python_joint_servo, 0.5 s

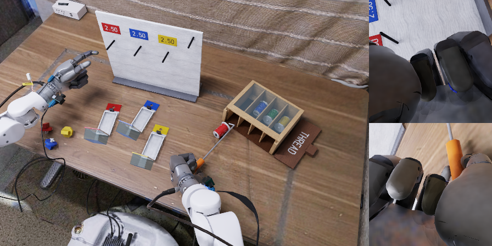R joints -68 -68 -18 -121 -115 19 -3, 468 -231 29, 66 -28 -70, -36 -93 4, 18, tips -12 -153 232, -9 -175 232, 4 -138 136, 28 -137 128, 37 -151 114. L joints 46 30 22 -73 -40 -16 -4, 664 208 173, 40 -90 16, 84 29 -47, 95, tips -67 117 222, -70 226 219, -24 140 125, -1 144 121, 16 150 113. Camera 84 -330 901, 52 18 -84, 33 -94 0
right.servo_j([-1.184, -1.193, -0.310, -2.118, -2.003, 0.338, -0.046])
right.gripper.move(0.018)
right.move_thumb(-0.012, -0.153, 0.232)
right.move_index(-0.009, -0.175, 0.232)
right.move_middle(0.004, -0.138, 0.136)
right.move_ring(0.028, -0.137, 0.128)
right.move_little(0.037, -0.151, 0.114)
left.servo_j([0.801, 0.528, 0.388, -1.281, -0.700, -0.276, -0.076])
left.gripper.move(0.095)
left.move_thumb(-0.067, 0.117, 0.222)
left.move_index(-0.070, 0.226, 0.219)
left.move_middle(-0.024, 0.140, 0.125)
left.move_ring(-0.001, 0.144, 0.121)
left.move_little(0.016, 0.150, 0.113)

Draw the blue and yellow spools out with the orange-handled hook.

right.servo_j([-1.014, -0.964, -0.454, -2.114, -2.053, 0.493, 0.116])
right.gripper.move(0.000)
